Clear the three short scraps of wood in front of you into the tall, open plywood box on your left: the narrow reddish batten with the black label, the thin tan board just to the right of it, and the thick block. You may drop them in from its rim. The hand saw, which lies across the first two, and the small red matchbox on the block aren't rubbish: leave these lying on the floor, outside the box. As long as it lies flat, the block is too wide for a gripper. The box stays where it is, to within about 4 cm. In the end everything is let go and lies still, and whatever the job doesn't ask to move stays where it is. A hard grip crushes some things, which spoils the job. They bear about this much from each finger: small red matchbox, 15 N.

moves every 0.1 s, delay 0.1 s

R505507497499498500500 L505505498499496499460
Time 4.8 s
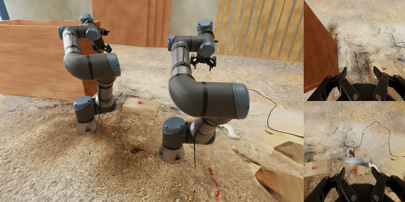C529 R579598523519589542592499461087 L410596597520588544592498461088

R510515495497496500500 L510510495498492499460
R524535488493492501500 L525523488494482498460
R537553482490487501500 L537534482492473497490
R549570476487483502500 L549545477489464495468
R557582472485481502500 L557552473488458494483
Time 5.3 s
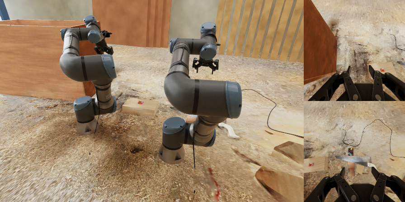C529 R586607520515591537595497468087 L417602594515590541597495477049

R561589469483479503500 L562557470487455494500
R564592467483478503500 L565559469486453494500
R565594466482478503500 L566561468486452494500
R565595466482477503500 L567562467486451494500
R565595465482477503500 L568562466485451494500
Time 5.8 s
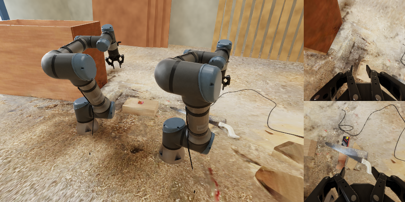C529 R605634512507597522599495491087 L436619585503595531596488526047

R565595465482477503500 L568562466485450494500
R562594467482477503500 L568562466485451494500
R559592468482477503500 L568562466485451494500
R547588474486483502500 L566561467485451495500
R537583479491488501500 L565560468485451495500
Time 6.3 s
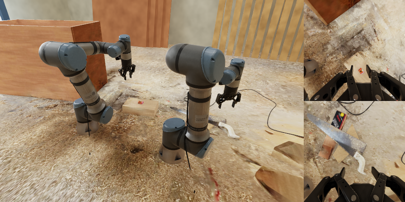C529 R624662502501600504599499515087 L456638576498599516569490572047

R525571486495493501500 L558556472486453495500
R514561491497496500500 L552553475487455495500
R507542495 L543556479490467496500
R503526497 L536560483493478497500
R501514498 L525558487496488498500
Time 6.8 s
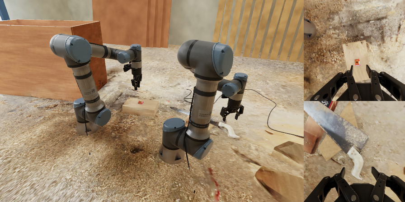C529 R630680499500600500598500521087 L472655568499600502531499595047

R501507499 L515553492498494499500
R501504499 L508538495
R501502499 L504524497
L502514498
L501507499
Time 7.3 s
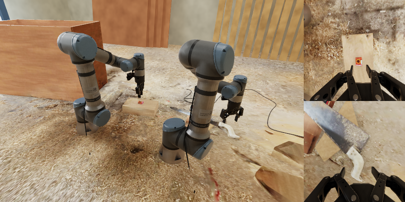C529 R630682499501600500598500521087 L476668566500600500526500596047

L501504500
L501502500
hold
hold
hold
